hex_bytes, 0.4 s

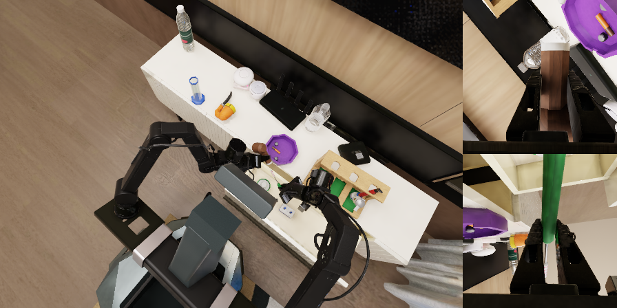R 201 930 182, -51 77 39, -72 -13 -68, 10. L 133 841 284, 85 43 30, -52 77 38, 24. Camera 1140, 0 94 33, 100 0 0

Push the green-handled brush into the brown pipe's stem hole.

7D27F97F97EF813811FFF81D7E57EB82181C80EFFF
